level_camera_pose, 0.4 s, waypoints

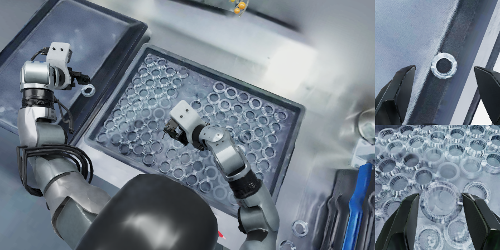R -40 607 215, -65 59 47, 63 9 77, 40. L -332 625 363, 6 88 46, 99 -1 -10, 61. Camera 710, 0 94 33, 100 0 0
R490652304435559547563509577040 L417656341506588546599499490061

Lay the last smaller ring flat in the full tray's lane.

R488654305438565544561504579025 L416656341504589546600500491062
